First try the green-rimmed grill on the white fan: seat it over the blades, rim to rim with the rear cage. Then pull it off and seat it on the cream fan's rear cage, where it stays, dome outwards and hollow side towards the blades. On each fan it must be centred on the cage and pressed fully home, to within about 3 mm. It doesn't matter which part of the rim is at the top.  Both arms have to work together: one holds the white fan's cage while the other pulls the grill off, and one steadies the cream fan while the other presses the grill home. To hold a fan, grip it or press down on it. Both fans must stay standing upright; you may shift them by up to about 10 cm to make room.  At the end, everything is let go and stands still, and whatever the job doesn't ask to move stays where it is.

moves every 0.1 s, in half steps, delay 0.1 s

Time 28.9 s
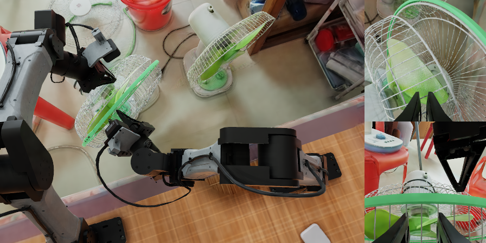C576 R457680304434516573566467567030 L454680329554583510553476418009

R501570496497498485490 L496524487489500504500
R501570496497498485490 L497524485489500504500
R501570496495498485490 L496524487489500502500
R501568496495498485490 L496524487489500502500
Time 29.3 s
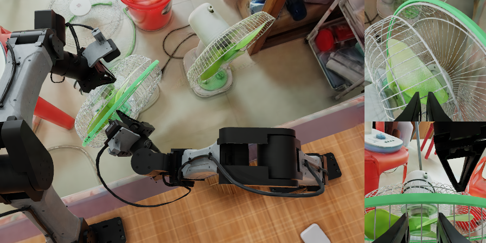C576 R457680304434515573566466567030 L454680329554583510553476418009

R501564496495498485490 L496524487489500502500
R503558496497498483490 L496524487489500504500
R505550497497498485490 L496524487489500504500
R505540497497498485490 L495524487489500504500
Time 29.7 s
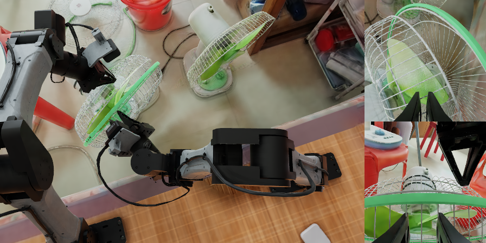C576 R457684304434516573566467567030 L454680329554583510553476418009

R508530500499500485490 L495524487489500504500
R510528500499500485490 L495524487491500504500
R510528500499500485490 L495524487489500504500
R510528500499500485490 L495524487489500504500
R510526500499500485490 L495524487489500504500
R510526500499500485490 L495524487491500504500
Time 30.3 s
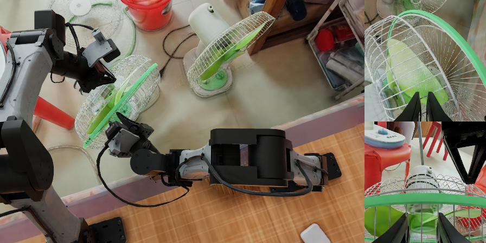C576 R456685304433517573566467568030 L454680329554583510553476418009

R511526498498500487490 L495524487489500504500
R509524498500500488490 L495524487489500504500
R508524500500500490490 L495524487489500504500
R510522500500500490490 L495524487491500504500
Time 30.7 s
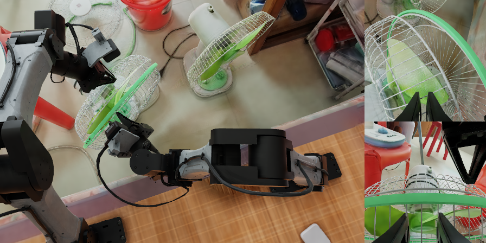C576 R456685304434517573566467568030 L454680329554583510553476418009

R508522500500500490490 L495524487489500504500
R508520500500500492490 L495524487489500504500
R508520500500500492490 L495524487489500504500
R508520500500500492490 L495524487489500504500
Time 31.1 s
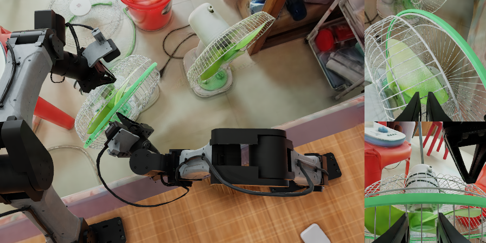C576 R456685303434518573565466568030 L454680329554583510553476418009

R508520500500500492490 L495524487491500504500
R508518502499500494490 L495524487491500504500
R508518502499502494490 L495524487489500504500
R506518501499502494490 L495524487489500504500
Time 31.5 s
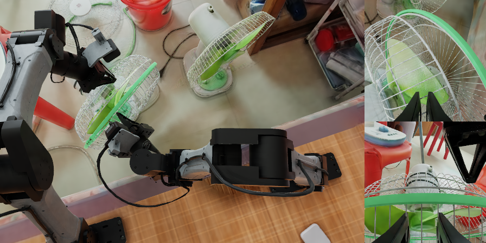C576 R456685303433518572565466568030 L454680329554583510553476418009

R506518499499502494490 L495524487491500504500
R506518501499502494490 L495524487489500504500
R507518504499502494490 L495524487489500504500
R505518503499502494490 L495524487489500504500
R506518501499502494490 L495524487491500504500
R506518501499502494490 L495524487491500504500
R506518501499502494490 L495524487489500504500
R502502498500500498490 L495524487489500504500
R501488494500500500490 L495524487491500504500
R504488493 L495524487491500504500
R506490493 L495524487489500504500
R507488493 L495524487489500504500
R510486492 L495524487491500504500
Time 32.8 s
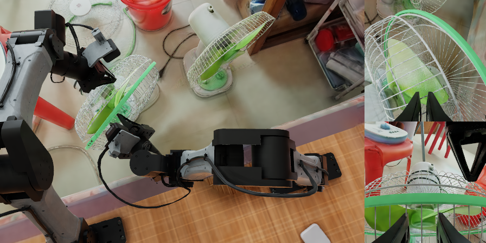C576 R457686302433520572563465569030 L454680329554583510553476418009

R512484492501502506490 L495524487491500504500
R514484493501504506490 L495524487491500504500
R511484496501504506490 L495524487489500504500
R513482498501506506490 L495524487489500504500
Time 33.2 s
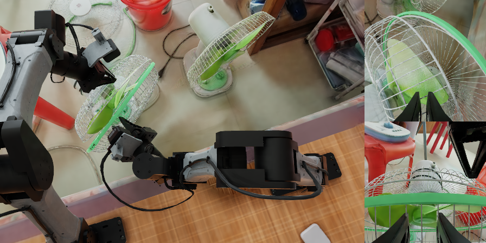C576 R458686300432521570562464570030 L454680329554583510553476418009

R515482497503506507490 L495524487491500504500
R514482501503506507490 L495524487491500504500
R515482497503506507490 L492524488491500504500
R515480497503506507490 L492524490493500505500
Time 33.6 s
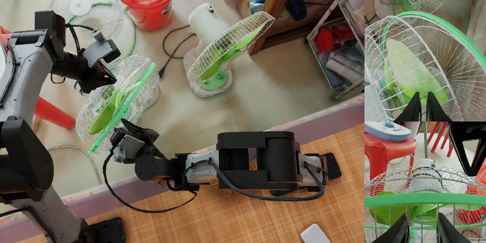C576 R460686299432521570561465571030 L455680328556583509552474419009

R513480498503506507490 L491524492493500507500
R508480500503506507490 L491524492493500507500
R506480501502506509490 L489524494493500507500
R506480501502506509490 L489522494494500507500
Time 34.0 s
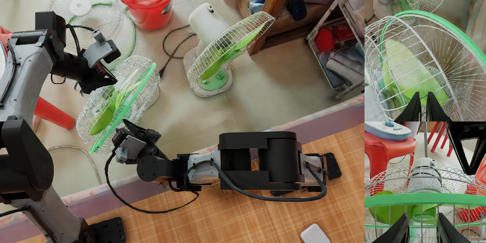C576 R461686299432521570561465571029 L455680328556582509552473419009

R506480501502506509490 L489524494494500507500
R504480501502506509490 L491524494494500507500
R504480501503506507490 L489524494494500509500
R502480502503506507490 L489524494494500509500
R499480504503504507490 L489524492492500509500
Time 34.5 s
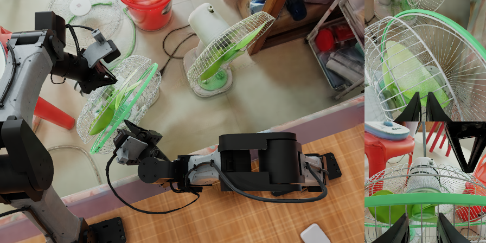C576 R463688298433524571561462570029 L454680328556582510552474419009

R482450509502504521490 L495524485488500508500
R470432506502502531490 L495524485488500508500
R469432504502500533490 L495524485488502508500
R469434502502500531490 L495524485488502508500
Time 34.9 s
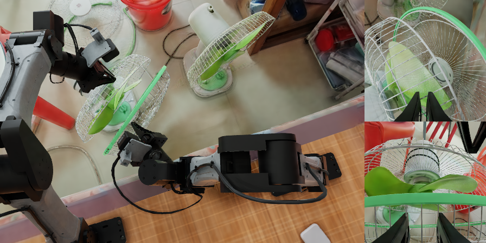C576 R465692298436528572559458569029 L454680329556582511553475419009

R476444499501498527490 L495524485488500508500
R485458501500498520490 L495524485488500508500
R492472500501498515490 L495524485488500508500
R496480499500498508490 L495524485488500508500
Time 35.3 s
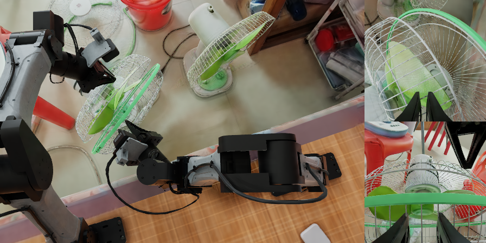C576 R462686298434521572563464568029 L454680329556582511553475419009

R498486500 L495524485488502508500
R498492500 L495524485488502508500
R498492500 L495524485488502508500
R498492500 L495524485488500508500
R498492498 L495524485488500508500
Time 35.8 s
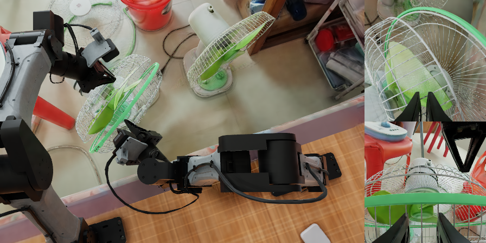C576 R462686299434520572564464568029 L454680329556582511553475419009

R499494496 L495524485488500508500
R497496495 L495524485488500508500
R497496495 L495524485488502508500
R499498496 L495524485488502508500
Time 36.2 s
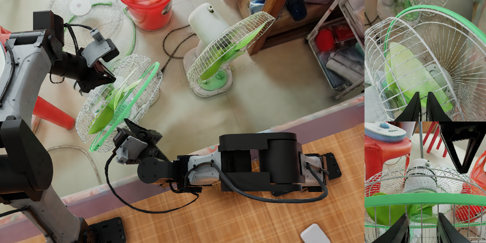C576 R462685299434519573564464568029 L454680329556582511553475419009

R499500496 L495524485488500508500
L495524485488500508500
R499502496 L495524485488500508500
R498502498 L495524485488502508500
L495524485488500508500
L495524485488500508500
L495524485488502508500
R500496498 L495524485488502508500
R502492498 L495522485488500508500
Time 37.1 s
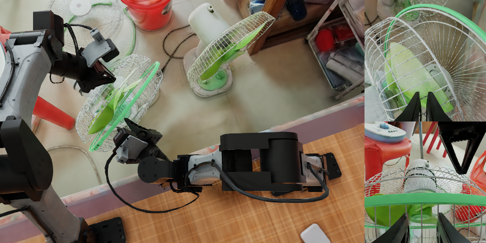C576 R462685299434519572564465568029 L454680329556582511553475419009

R502488498 L495524485488500508500
R502486498 L495524485488502508500
R500490498 L495524485488500508500
R500494498499502496490 L495524485488500508500
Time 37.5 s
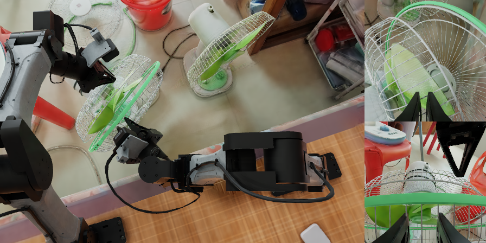C576 R462683299433519572564465568029 L454680329556582511553475419009

R500494498495502493490 L495524485488500508500
R498494498494504491490 L495524485488502508500
R498498500492504488490 L495524485488502508500
R496502501491506486490 L495524485488500508500
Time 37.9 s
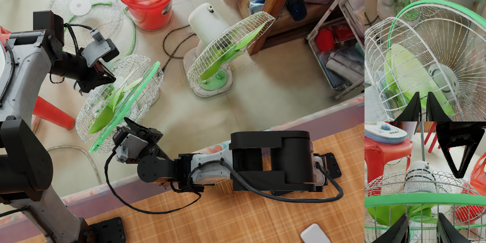C576 R462681299433522571563465569029 L454680329556582511553475419009

R496510501491506484490 L495524485488500508500
R499518504492506480490 L495524485488500508500
R503524507492506480490 L495524485488502508500
R507528507494506480490 L495524485488502508500
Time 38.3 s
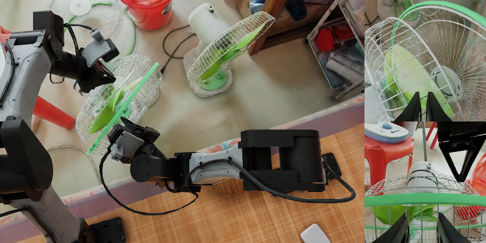C576 R461679298434526570562467571029 L454680329556582511553475419009

R506524509497508483490 L495524485488502508500
R506518509498508487490 L495524485488500508500
R506514509500508490490 L495524485488500508500
R506510511500508492490 L495524485488500508500
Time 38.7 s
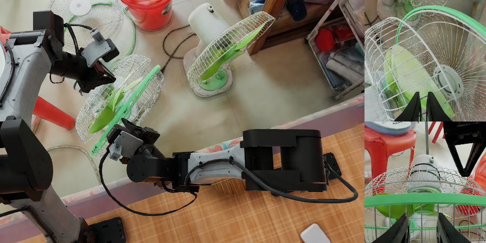C576 R461681298435531570560465572029 L454680329556582511553475419009

R506510511502508492490 L495524485488502508500
R504508509501506494490 L495524485488500508500
R507508507501506494490 L495524485488500508500
R507508507503506496490 L495524485488500508500
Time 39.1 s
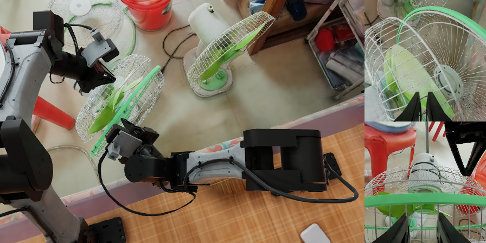C576 R461681298436533570560465572029 L454680329556582511553475419009

R507508507503504496490 L495524485488500508500
R505504505 L495524485488502508500
R502506502 L495524485488500508500
R502506502 L495524485488500508500
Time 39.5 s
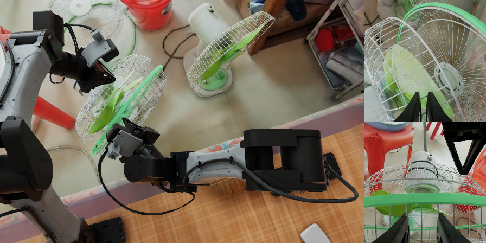C576 R461682299438533571561464570029 L454680329556582511553475419009

R500506500 L495524485488500508500
R500506500 L495524485488500508500
R500506500 L495524485488502508500
R500506500 L495524485488500508500
R500506500 L495524485488500508500
R500506500 L495524485488500508500
R500506500 L495522485488502508500
L495524485488500508500
L495524485488500508500
